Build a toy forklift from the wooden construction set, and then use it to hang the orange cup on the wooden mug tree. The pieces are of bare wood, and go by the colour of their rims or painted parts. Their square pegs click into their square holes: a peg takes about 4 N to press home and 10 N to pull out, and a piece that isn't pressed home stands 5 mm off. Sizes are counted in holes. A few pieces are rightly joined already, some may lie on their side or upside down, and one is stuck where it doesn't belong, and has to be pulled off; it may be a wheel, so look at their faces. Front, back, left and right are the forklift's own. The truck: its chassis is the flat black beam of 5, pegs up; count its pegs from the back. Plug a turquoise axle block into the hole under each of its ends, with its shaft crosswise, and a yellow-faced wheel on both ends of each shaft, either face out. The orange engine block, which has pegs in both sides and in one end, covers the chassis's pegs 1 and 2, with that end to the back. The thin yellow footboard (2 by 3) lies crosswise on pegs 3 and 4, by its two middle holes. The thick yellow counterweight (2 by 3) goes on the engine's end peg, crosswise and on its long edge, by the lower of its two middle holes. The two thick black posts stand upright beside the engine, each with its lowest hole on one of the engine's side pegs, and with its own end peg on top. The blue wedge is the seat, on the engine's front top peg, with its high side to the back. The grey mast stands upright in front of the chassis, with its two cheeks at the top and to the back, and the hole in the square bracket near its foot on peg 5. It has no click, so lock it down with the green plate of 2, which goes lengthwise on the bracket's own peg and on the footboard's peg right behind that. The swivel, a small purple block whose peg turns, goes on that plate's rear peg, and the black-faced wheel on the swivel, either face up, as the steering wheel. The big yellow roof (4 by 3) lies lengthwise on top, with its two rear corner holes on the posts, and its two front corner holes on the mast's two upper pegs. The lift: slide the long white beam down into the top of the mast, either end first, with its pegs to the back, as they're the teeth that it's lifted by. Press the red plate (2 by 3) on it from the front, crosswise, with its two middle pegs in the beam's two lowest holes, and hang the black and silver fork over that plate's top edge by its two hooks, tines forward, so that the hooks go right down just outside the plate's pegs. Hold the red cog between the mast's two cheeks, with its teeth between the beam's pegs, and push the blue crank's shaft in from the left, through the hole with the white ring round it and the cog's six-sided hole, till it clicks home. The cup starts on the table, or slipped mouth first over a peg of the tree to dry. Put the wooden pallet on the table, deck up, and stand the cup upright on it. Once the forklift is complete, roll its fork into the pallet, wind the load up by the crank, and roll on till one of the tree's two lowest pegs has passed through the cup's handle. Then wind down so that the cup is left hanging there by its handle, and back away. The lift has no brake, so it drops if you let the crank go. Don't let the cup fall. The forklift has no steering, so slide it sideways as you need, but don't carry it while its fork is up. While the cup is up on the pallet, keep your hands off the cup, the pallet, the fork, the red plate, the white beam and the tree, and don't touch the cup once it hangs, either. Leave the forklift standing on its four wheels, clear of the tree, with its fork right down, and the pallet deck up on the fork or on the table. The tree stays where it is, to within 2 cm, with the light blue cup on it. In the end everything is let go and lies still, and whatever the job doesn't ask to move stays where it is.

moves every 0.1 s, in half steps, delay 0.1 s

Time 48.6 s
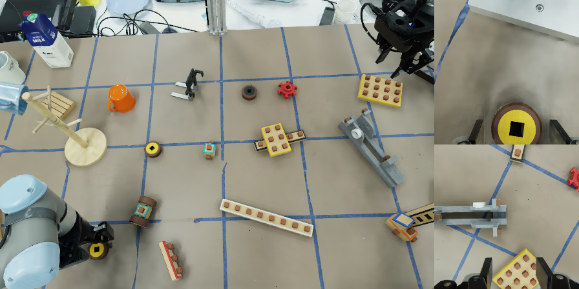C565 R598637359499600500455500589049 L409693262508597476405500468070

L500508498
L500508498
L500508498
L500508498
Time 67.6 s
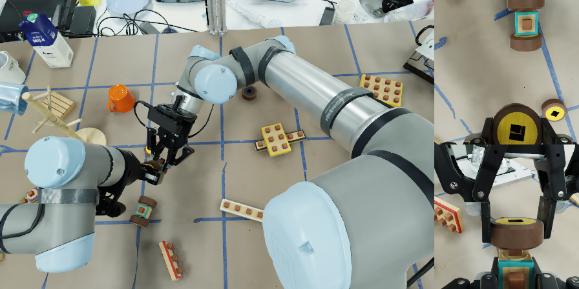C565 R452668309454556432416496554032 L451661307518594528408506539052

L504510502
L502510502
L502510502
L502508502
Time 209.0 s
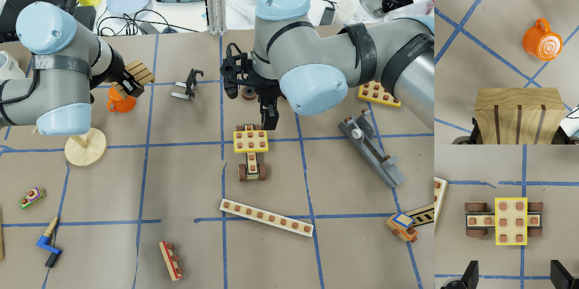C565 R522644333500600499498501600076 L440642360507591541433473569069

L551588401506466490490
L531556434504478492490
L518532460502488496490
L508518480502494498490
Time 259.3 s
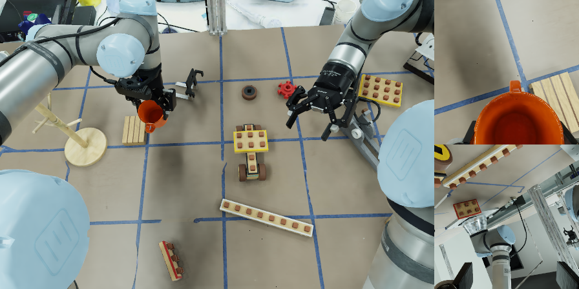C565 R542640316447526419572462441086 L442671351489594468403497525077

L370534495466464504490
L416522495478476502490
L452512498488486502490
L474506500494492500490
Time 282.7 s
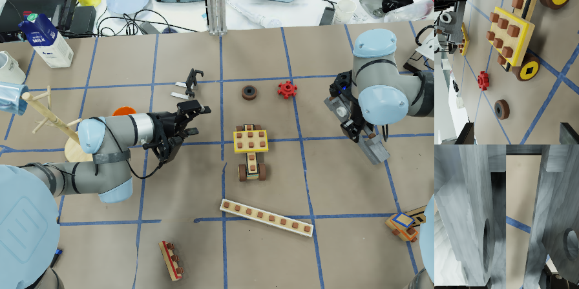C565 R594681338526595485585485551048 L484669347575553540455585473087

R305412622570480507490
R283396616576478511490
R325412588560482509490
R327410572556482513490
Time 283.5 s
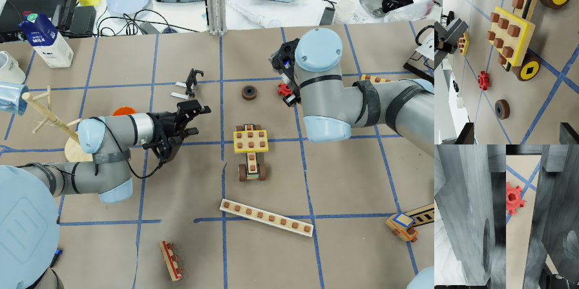C565 R553662361517592536579465550048 L484669347575553540455585473087

R470482506510496504490
R484492502
R492496500
R496498500
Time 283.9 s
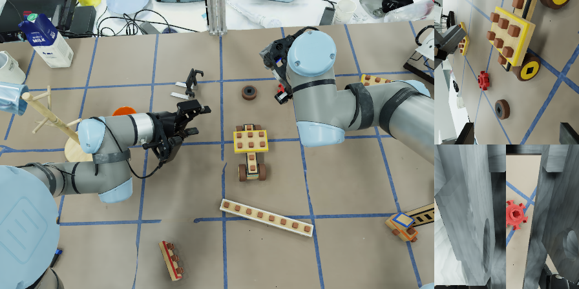C565 R548659362515590542579464550048 L484669347575553540455585473087

hold
hold
hold
hold
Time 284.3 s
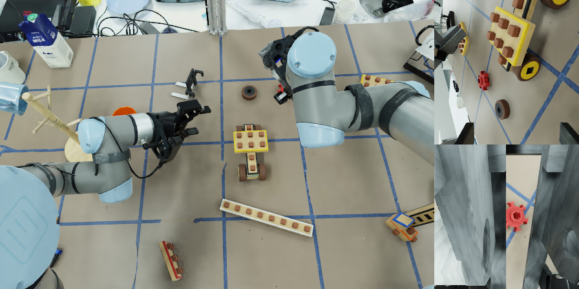C565 R548659362514589542579464550048 L484669347575553540455585473087

R498502500
R492506506504504502490
R480514514510508504490
R466522522518512508490
R452532528526518514490
R440536531534520518490
R428540531540524524490
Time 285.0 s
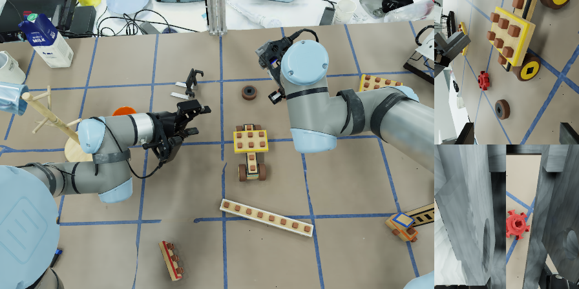C565 R544660365513587548582463544048 L484669347575553540455585473087

R420540527544526530490
R414538519546526534490
R410536509548528540490
R410532499548526542490
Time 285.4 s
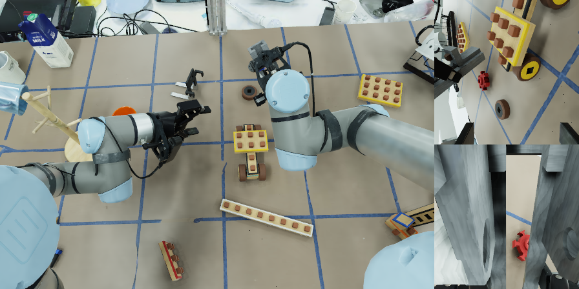C565 R535665368510578562590466528048 L484669347575553540455585473087

R412528487548524546490
R418522479546522546490
R424518471542520546490
R434512465538518544490
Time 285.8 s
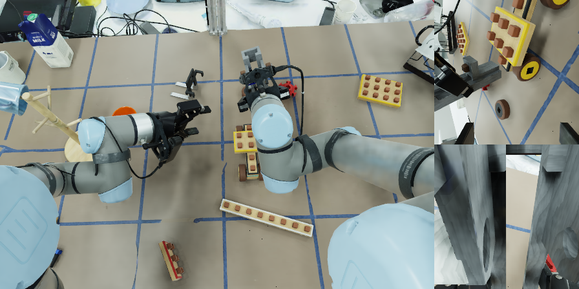C565 R524668368504565576597479513048 L484669347575553540455585473087

R444510465532514538490
R456508466524512532490
R470506474518508524490
R482506482510506516490
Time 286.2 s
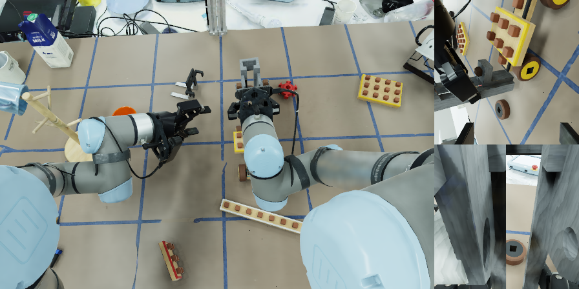C565 R517669364499554584600494505048 L484669347575553540455585473087

R490504490506502510490
R496504494
R498504498
R500506498
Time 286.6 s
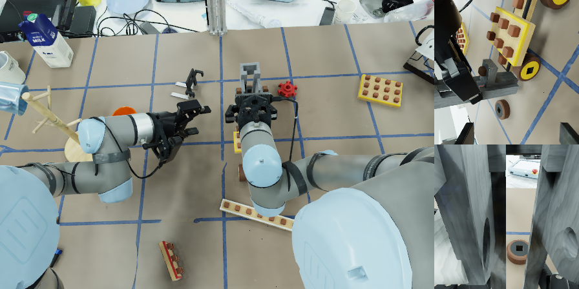C565 R515668362498550586600499503048 L484669347575553540455585473087

R500504500
R500504500
hold
hold
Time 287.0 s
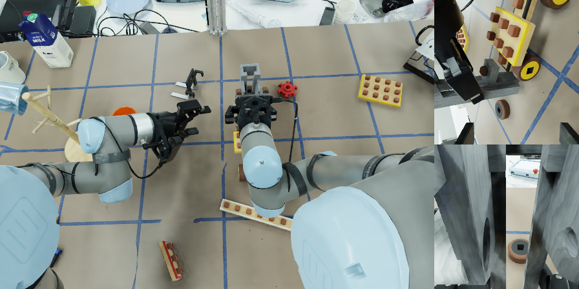C565 R515669362497550586600500503048 L484669347575553540455585473087

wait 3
R502498500
R502498498
R502498496
R502498494
R502496492502502500490
R502496490
R502494490
R500496490
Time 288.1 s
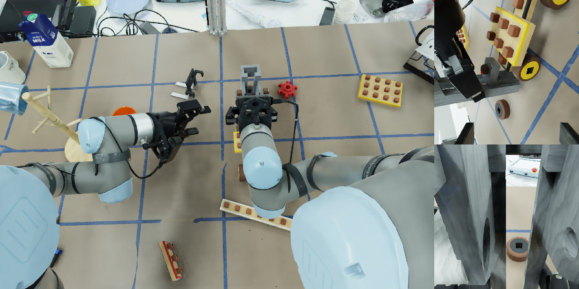C565 R515670361498550586600499503048 L484669347575553540455585473087

R500496490
R500496490
R500494490
R500494490
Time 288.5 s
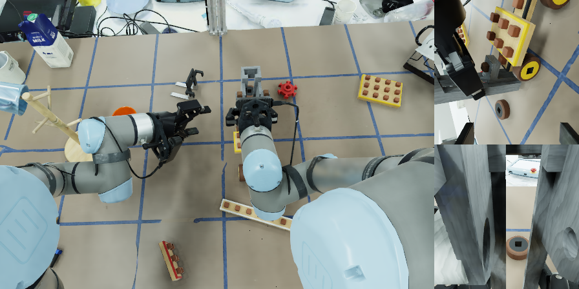C565 R516669360498550587600499502048 L484669347575553540455585473087

R500494490
R500494490502502500490
R500496490
R500496490
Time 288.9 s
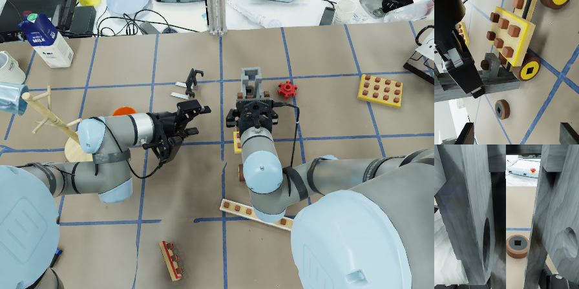C565 R516669359499550587600499502048 L484669347575553540455585473087

R500496490
R500496492
R500496492
R500496492
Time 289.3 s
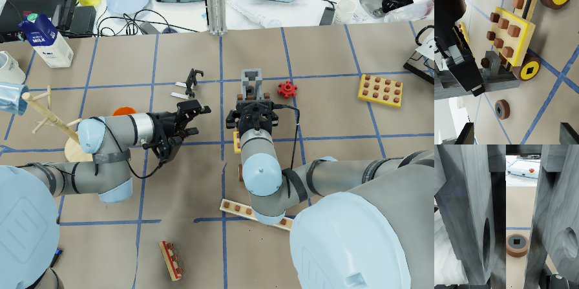C565 R516669358499550587600499501048 L484669347575553540455585473087

R500496490500502502490
R500496492
R500498494
R500500496
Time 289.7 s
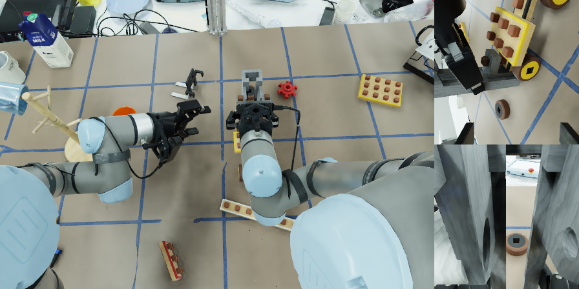C565 R516669357500550587600500501048 L484669347575553540455585473087

hold
R498502498
R498504498
R498504498
R500506498
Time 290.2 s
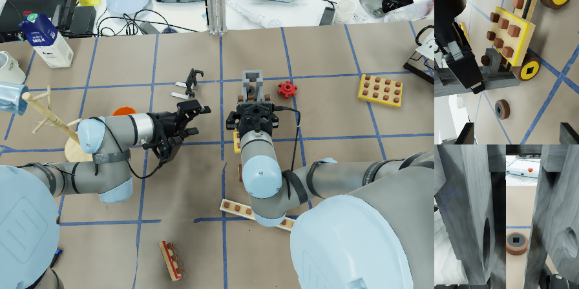C565 R516669357500550587600500500048 L484669347575553540455585473087

R500508498
R500508498
R500508500
R500508500
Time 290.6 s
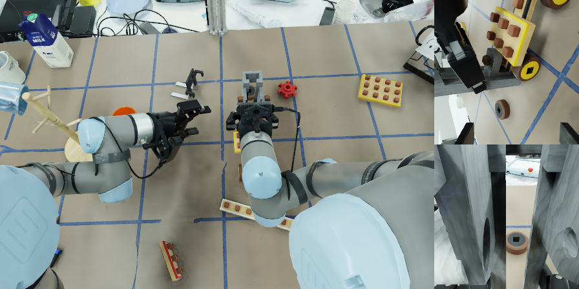C565 R516670357500550587600500500048 L484669347575553540455585473087

R500508500
R500508500
R500508500
R500508500
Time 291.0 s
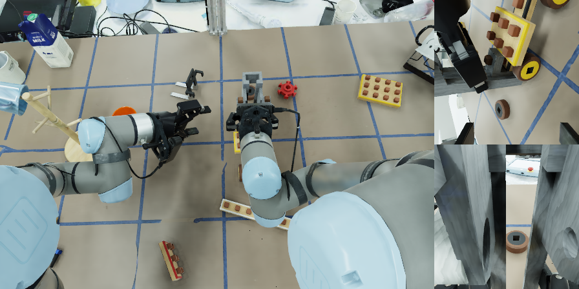C565 R516670357500550587600500500048 L484669347575553540455585473087

R498508500
R498508500
R498506500
R500508500
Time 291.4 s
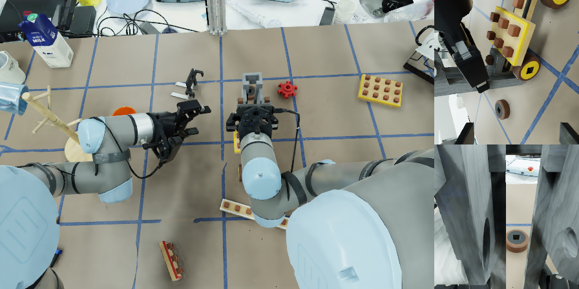C565 R516671357500549587600500500048 L484669347575553540455585473087

R500510500
R500510500
R500512500
R500500500
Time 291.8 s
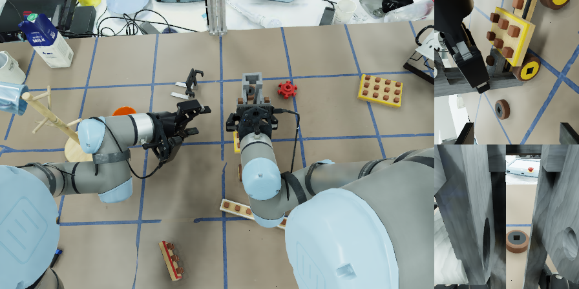C565 R516672357500549587600500500048 L484669347575553540455585473087

R500500500
hold
hold
hold
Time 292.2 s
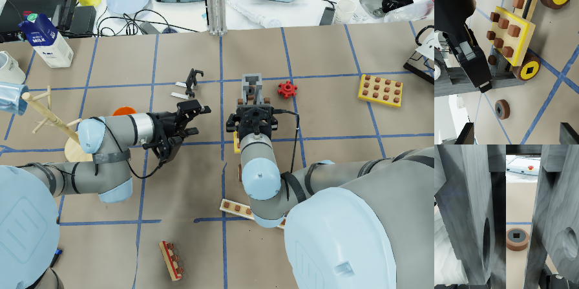C565 R516672357500550587600500500048 L484669347575553540455585473087

hold
R500500500
R500502500
hold
R500504500
R500508500
R500508500
R500510500
R500510500
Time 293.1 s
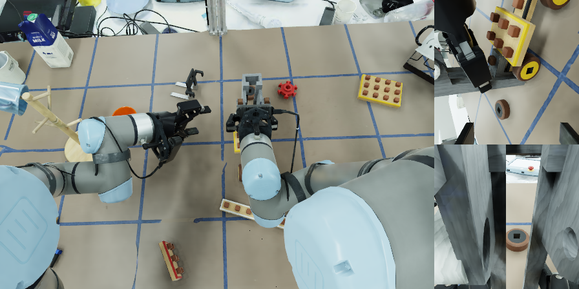C565 R516672357500549587600500500048 L484669347575553540455585473087

R500510500
R500508500
R500508500
R500506500
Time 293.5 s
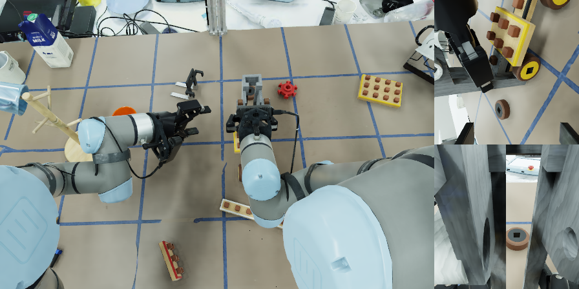C565 R516673357500549587600500500048 L484669347575553540455585473087

R500506500
R500504500
hold
hold
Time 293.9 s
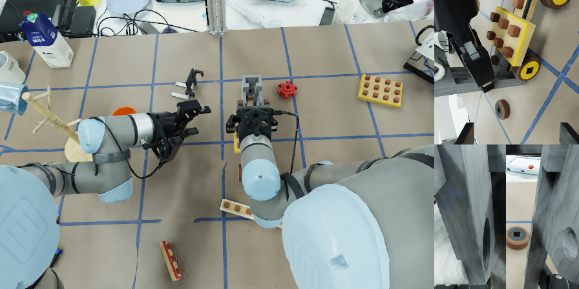C565 R516673357500549587600500500048 L484669347575553540455585473087

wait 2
R500502500500500500514
R500502500500500500512
R500500500500500500512
R500502500500500500512
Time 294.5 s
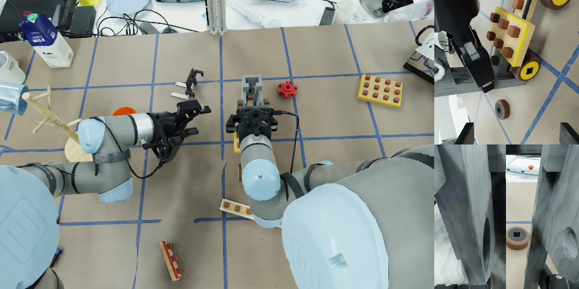C565 R516673357500549587600500500048 L484669347575553540455585473087

R500502498500500500512
hold
hold
hold
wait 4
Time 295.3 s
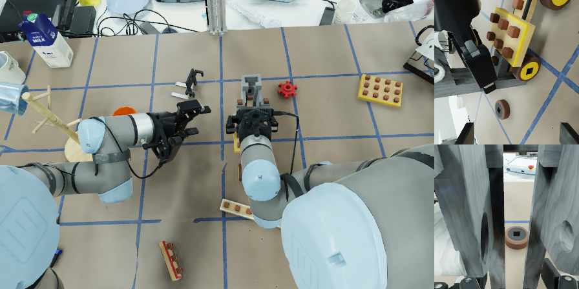C565 R516674357500549587600500500060 L484669347575553540455585473087

R500474462
R501450424
R501450426
R501458440
R500474464
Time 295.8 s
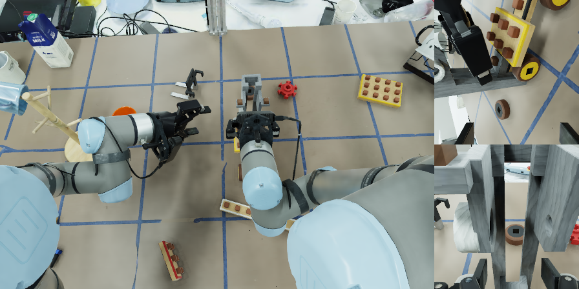C565 R516670351500549587600500500060 L484669347575553540455585473087

R500486482
R500492492
R500496496
hold
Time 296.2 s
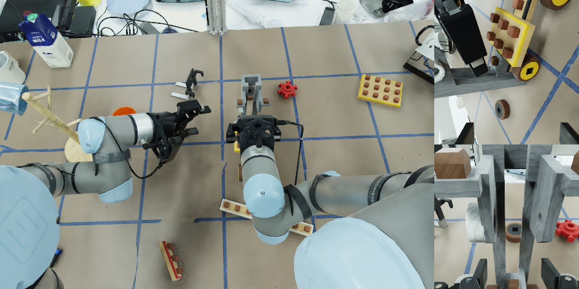C565 R516668347500549587600500500060 L484669347575553540455585473087

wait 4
L500456500
L500414500
L500370500
L500342502
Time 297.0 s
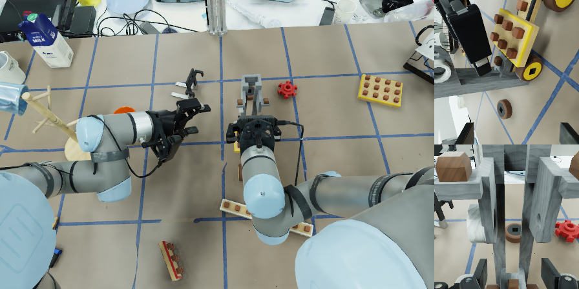C565 R516667347500549587600500500060 L484665347575553540455585473087

L500328502
L500322500
L500362500500500500462
L502402498500500500462
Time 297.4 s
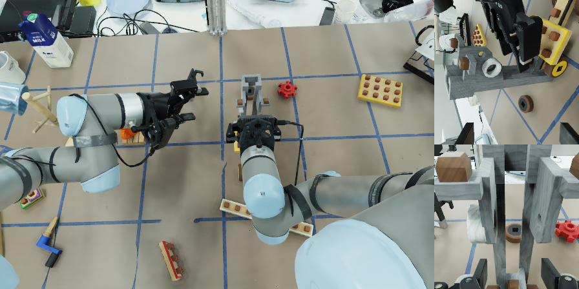C565 R516667347500549587600500500060 L484646348575553540455585473087

L502442498500500500462
L502470498
L502484500500500500469
L500490500500500500486
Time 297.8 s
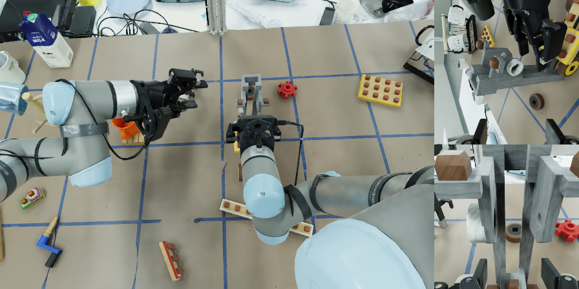C565 R516668347500549587600500500060 L484637347575553540455585473056

L500494500
hold
hold
hold
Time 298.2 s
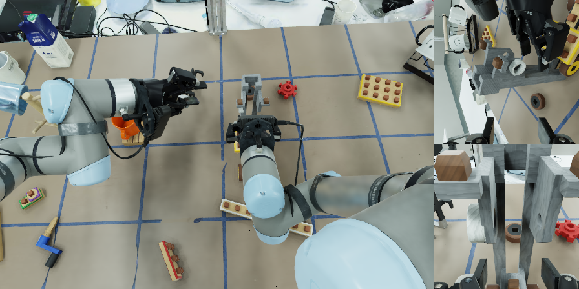C565 R516668347500549587600500500060 L484636347575553540455585473049

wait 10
L490496508502498502500
L458484534510496510500
L407462573520490520500
L341434614530484534500
L273402644540480548500
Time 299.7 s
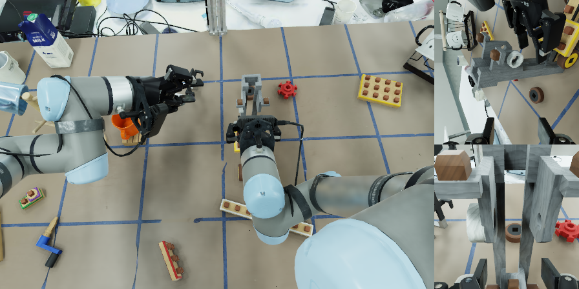C565 R516668347500549587600500500060 L480635351572554543452584475049

L305414620534482542500
L257392624539480552500
L315414588528484540500
L259388592531482552500
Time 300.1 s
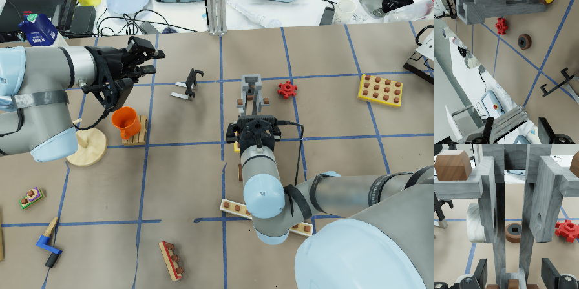C565 R516668347500549587600500500060 L456625366558558557439577483049

L311410566522486542500
L249380567525482556500
L304404546518486544500
L244374539521482558500
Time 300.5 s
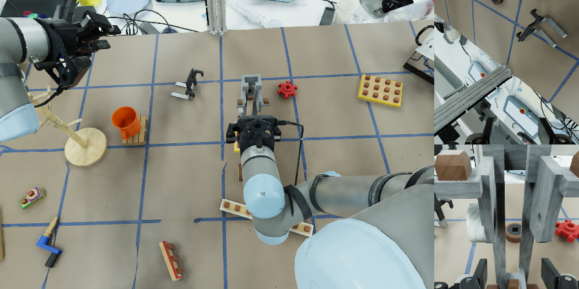C565 R516668347500549587600500500060 L430614376542562566426566486049

L302400524514486544500
L252372511515482556500
L310398502510486544500
L270374486511482554500
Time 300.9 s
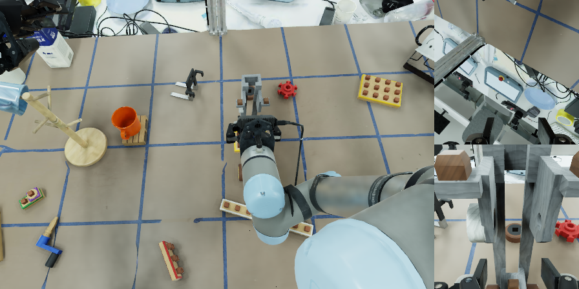C565 R516668347500549587600500500060 L403602380525564573415550485049

L252360467507480560500
L298384468504484548500
L298380454503484550500
L323390450500486544500
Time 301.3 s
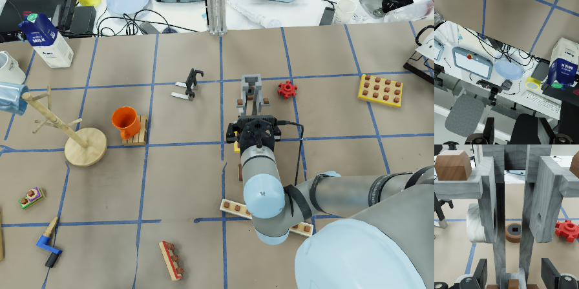C565 R516668347500549587600500500060 L376588378505565576407531480049

L356408453500488536500
L398432465500492526500
L438456477500494516500
L466472486500496508500
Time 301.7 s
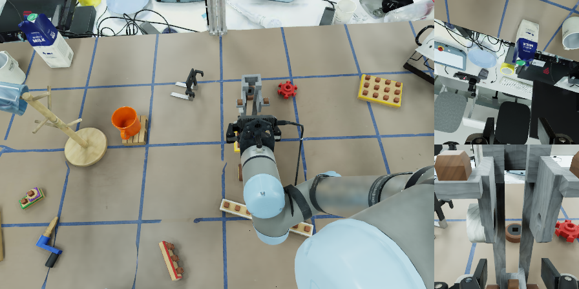C565 R516668347500549587600500500060 L359577373492565576405517475049

L484482492
L492488496
L496490496
L496492498
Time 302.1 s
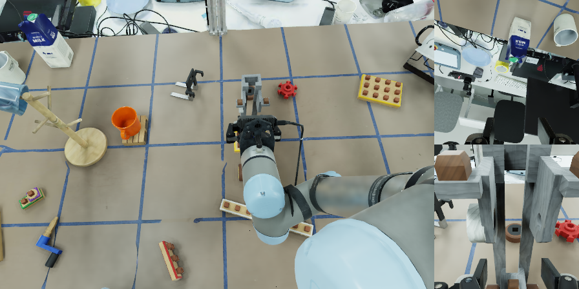C565 R516668347500549587600500500060 L356575372489565575404514474049

L498494498
hold
hold
hold
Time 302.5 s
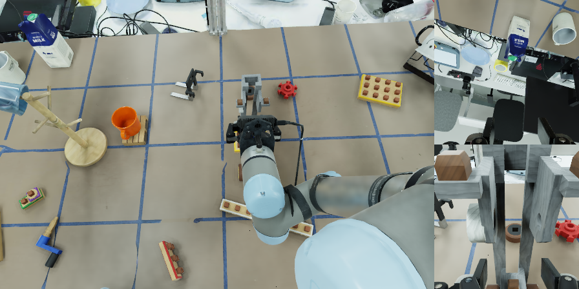C565 R516668347500549587600500500060 L355574371489564576404514474049

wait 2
L500506500498502500500
L494516496496504502500
L484534492492506506500
L472554484488510508500
L460580476484512512500
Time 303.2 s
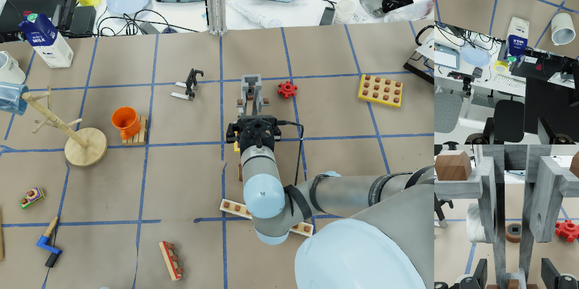C565 R516668347500549587600500500060 L355575371489565575404513475049

L450604469478518514500
L442624457474522516500
L435642447470526518500
L431658435468530518500
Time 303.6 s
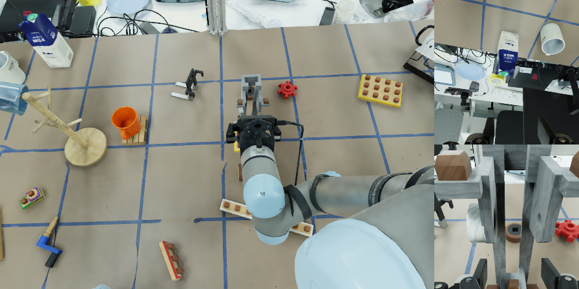C565 R516668347500549587600500500060 L349586367490570570402505481049

L429672423466536518500
L429682413464540518500
L433690401464544516500
L437694391464548514500
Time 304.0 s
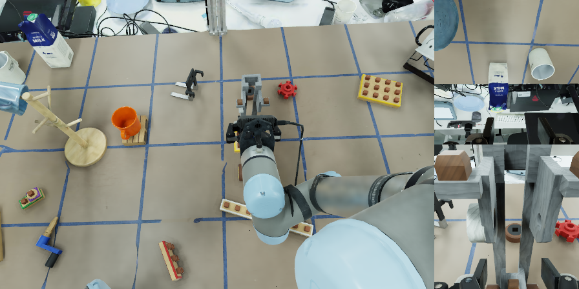C565 R516668347500549587600500500060 L340605359493579561400495495049

L445696381466552510500
L455696372468554506500
L465694364470558504500
L477690360474558500500
